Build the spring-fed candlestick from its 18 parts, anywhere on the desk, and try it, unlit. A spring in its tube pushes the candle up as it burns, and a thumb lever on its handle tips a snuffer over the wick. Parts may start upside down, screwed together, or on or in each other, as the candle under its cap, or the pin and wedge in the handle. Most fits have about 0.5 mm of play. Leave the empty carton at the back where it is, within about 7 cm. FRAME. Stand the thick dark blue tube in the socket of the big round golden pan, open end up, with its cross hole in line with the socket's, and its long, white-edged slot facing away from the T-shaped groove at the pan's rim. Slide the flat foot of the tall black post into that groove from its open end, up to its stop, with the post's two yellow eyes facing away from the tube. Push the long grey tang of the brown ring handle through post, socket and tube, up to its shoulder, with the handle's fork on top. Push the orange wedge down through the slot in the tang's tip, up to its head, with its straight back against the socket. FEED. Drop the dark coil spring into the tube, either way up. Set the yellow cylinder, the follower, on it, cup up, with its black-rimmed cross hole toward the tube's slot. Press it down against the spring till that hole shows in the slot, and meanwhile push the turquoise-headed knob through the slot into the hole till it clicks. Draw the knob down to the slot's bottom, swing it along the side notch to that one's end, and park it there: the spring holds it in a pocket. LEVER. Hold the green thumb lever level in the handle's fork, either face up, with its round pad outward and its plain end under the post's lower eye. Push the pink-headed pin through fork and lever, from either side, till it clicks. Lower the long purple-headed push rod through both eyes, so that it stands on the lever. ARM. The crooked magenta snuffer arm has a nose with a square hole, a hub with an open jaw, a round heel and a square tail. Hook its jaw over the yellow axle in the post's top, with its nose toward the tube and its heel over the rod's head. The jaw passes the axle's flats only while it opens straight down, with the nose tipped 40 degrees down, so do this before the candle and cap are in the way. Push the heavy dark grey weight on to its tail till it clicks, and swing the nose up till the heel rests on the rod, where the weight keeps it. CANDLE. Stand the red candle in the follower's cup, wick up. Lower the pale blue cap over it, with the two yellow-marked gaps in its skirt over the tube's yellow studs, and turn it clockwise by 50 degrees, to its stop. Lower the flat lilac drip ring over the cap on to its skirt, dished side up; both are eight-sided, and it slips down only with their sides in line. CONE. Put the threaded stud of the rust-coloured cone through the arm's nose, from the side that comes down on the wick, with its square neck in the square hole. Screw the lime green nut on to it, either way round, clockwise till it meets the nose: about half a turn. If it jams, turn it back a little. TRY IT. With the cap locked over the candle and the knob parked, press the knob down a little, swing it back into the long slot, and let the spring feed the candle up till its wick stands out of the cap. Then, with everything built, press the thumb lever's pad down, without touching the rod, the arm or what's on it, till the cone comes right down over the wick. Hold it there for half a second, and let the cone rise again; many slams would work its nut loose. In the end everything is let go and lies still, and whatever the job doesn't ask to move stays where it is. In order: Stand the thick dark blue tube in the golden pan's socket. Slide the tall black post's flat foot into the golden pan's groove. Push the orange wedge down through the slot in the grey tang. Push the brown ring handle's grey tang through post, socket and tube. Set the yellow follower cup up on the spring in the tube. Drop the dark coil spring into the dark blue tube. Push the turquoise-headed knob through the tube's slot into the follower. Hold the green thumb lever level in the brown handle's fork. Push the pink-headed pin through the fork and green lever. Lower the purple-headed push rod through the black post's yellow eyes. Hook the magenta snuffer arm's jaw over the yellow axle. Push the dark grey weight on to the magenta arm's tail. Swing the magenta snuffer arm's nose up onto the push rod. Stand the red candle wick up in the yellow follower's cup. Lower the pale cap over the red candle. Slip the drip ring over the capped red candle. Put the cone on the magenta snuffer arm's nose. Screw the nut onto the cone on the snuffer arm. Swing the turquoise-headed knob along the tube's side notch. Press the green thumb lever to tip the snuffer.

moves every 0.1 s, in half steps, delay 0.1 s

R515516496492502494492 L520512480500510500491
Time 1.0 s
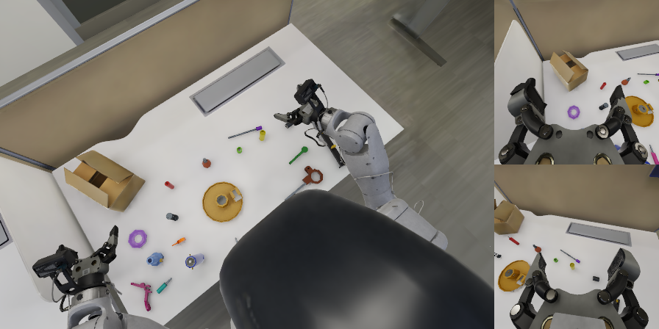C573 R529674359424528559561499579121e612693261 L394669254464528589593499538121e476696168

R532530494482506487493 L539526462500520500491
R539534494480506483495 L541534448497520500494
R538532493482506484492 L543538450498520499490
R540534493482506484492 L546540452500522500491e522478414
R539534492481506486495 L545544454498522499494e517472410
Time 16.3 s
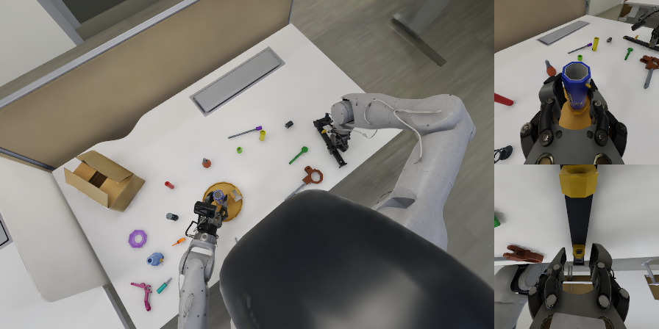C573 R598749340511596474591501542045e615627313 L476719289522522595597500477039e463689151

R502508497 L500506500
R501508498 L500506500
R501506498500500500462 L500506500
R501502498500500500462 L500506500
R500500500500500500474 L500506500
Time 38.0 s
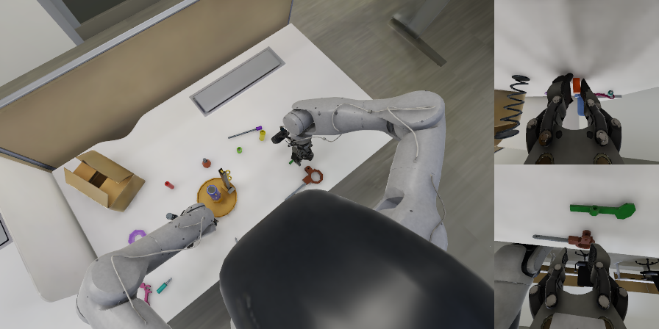C573 R559735323522593469575504566039e604631318 L436750246457587477547501412013e432632225

R520510500498506489500
R514514498499504494500
R511516496499504494500
R511514496
R509514494
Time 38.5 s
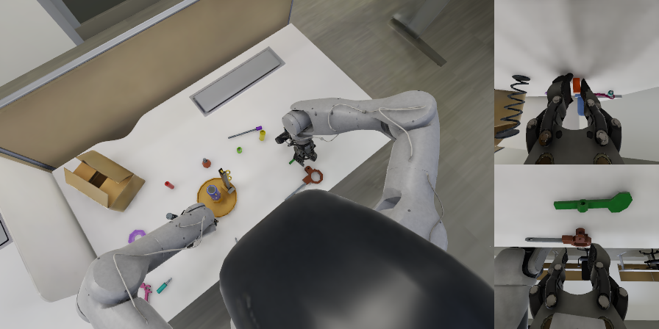C573 R563738323527591468578500563039e601631319 L435750246456587478547501412013e432631226

R511514496500502497500e488494503
R511512496e485492504
R506504502
hold
hold
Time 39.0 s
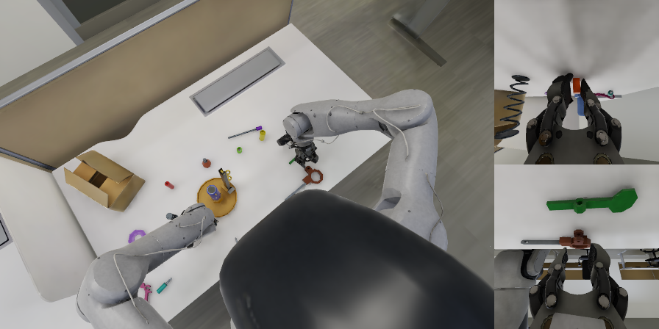C573 R564740322528590467578499562039e600631319 L435750246457587478547501412013e432631226

hold
R504512495501500498500
R506522492
R508524489
R510520490
R509518492
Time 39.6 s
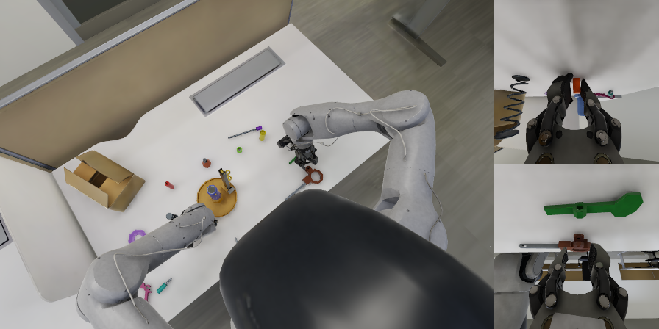C573 R565744321528590468578498562039e599632319 L435750246457587478547501412013e432631226

R508516493
R506516492
R506514492
R505510494
R504508495
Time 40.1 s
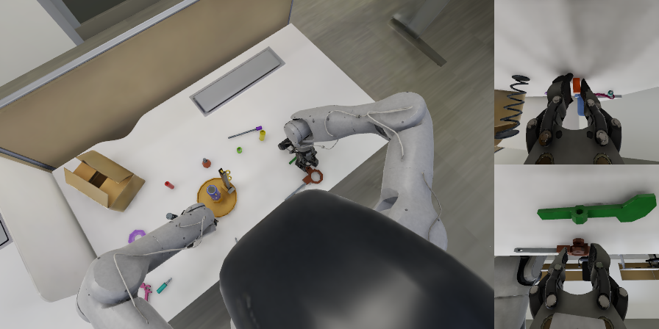C573 R566747320528590468578498562039e599634319 L435750246457587478547501412013e432631226

R504508495
R502506497501500498467
R502504497501500498467
R501502498500500500479
R502502497500500500486
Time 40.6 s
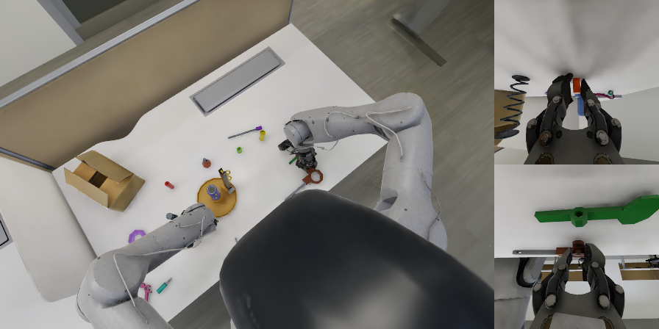C573 R567748320528591468578497562022e599634319 L435750246457587478547501412013e432631225

R502502497500500500486
R502502497500500500486
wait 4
R494466505502500501490 L508480506505498494490
R488430513503498502490 L516460515508498489490
R470426530508498509490 L511462518514496485490
R460444540512500511490 L505478514514496481490
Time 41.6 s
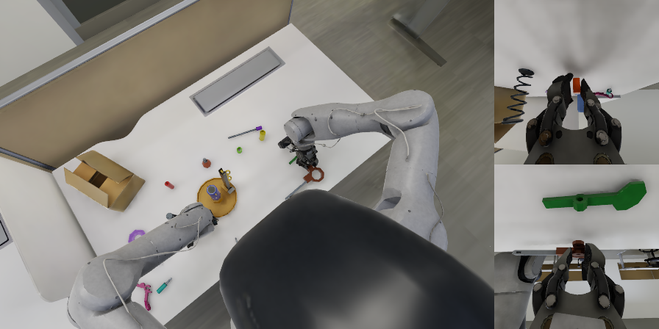C573 R564739322527592471577497563022e601630319 L438745249463591482548502412013e429627222

R460452540512500511490 L498486509514496481490
R456456542514498511490 L500486510514496481490
R453458542516498512490 L503486512514498481490
R448458543515498514490 L503486512514496481490
R464472528510498510490 L501490506508498489490e479500464
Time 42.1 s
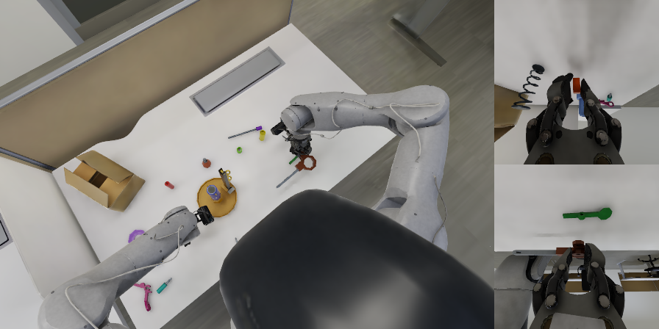C573 R553729332518597482577498564022e603625318 L438742251480598493552505415013e422622212

R464474528512498511490 L501490508508498489490e480504463
R456468535515498514490 L510492510512496481490
R448460543518498516490 L507490510516496479490
R467474528513498510490 L502492507508498489490
R466474525513498512490 L503488510510498487490
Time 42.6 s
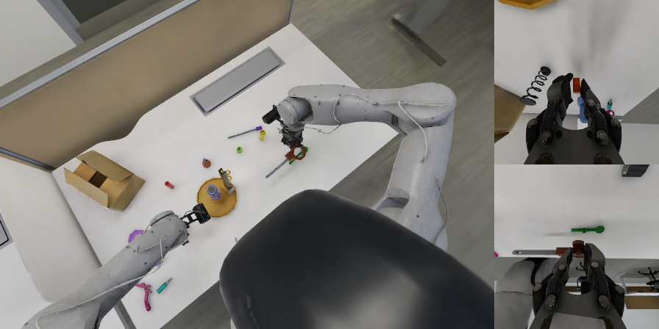C573 R544722340508599494576498565022e603622318 L439740254492600502554506416013e417621203

R453470532518498516490 L508486516514496481490
R451466535520498517490 L505486514513494482490
R449468531521496518490 L510484517516496479490
R443468532525496524490 L513482522519496474490
R462476521517498518490e515512496 L505488514513496482490
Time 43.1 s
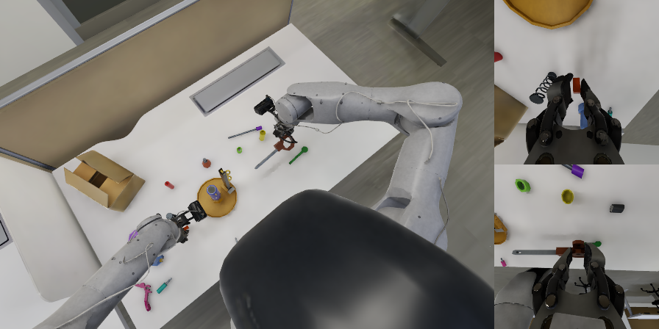C573 R531715348492599512575498567022e605622317 L443736259511598516558507419013e415621194

R466482515517500518490e519518494 L508488516513496482490
R458486516523498522490 L516484522519496474490
R453490509526496525490 L517482528522494471490e492526454
R458498503525498526490 L517484528520492470490e493530460
R466508492525498526490 L521482528520492470490
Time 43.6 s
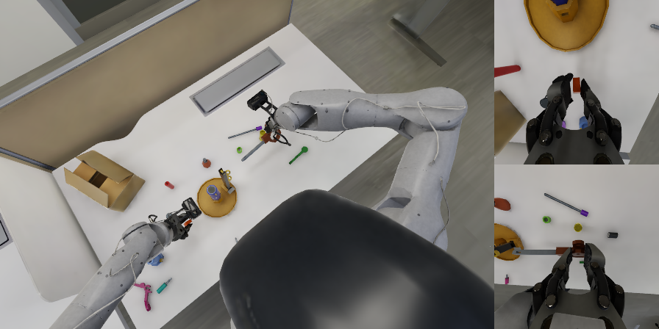C573 R519711353471590533574499568022e609626316 L447732265532589533563506422013e413625186

R474514485526496525490 L521482528522494471490
R480524473525496524490 L523484530522494471490
R484532468524498525490 L523486530519494472490
R491544456524498525490 L526484532519494472490
R497552448524498525490 L529484534522494471490
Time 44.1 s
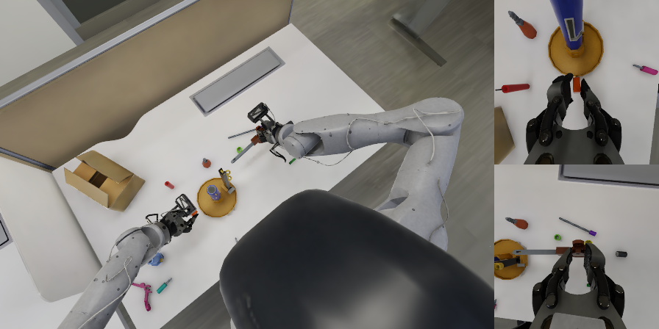C573 R512715349450568553572499569022e613634313 L454726274551570551568504427013e413631183

R503560442518496519490 L530490530518494476490e504538501
R510560447513498512490 L525498524512496481490e506536502
R506550455512498511490e498548493 L522498521509498484490
R504534468507498508490e500536493 L513500512507498490490
R504530478 L510508507504500495490
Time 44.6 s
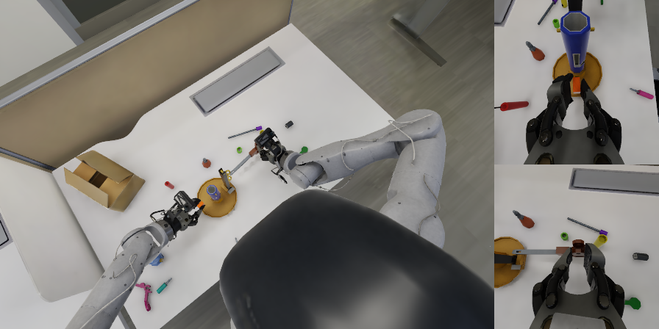C573 R513726338440553560571500570022e613644312 L460724280559554560571501429013e414637184

R498522486502500504490 L508512509
R495522486 L510512510501500498490
R498520486 L508510509
R497514490502500501490 L505508506502498497490
R498512493 L505506506
